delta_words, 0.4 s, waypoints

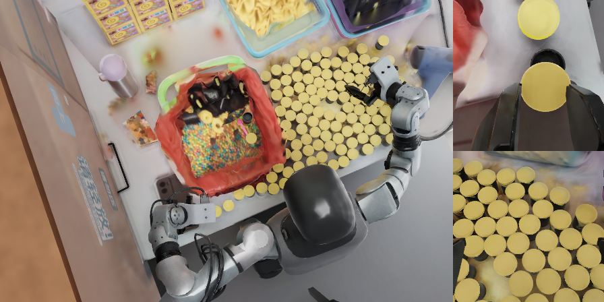R 346 1155 358, -56 62 55, 74 8 67, 82. L -81 1248 3, 38 93 2, 7 -1 -100, 27. Camera 1325, 0 99 14, 100 0 0

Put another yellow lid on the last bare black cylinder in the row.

R right 0 L right 11 down 25 near 5 ccw 4 tipleft 2 close 6
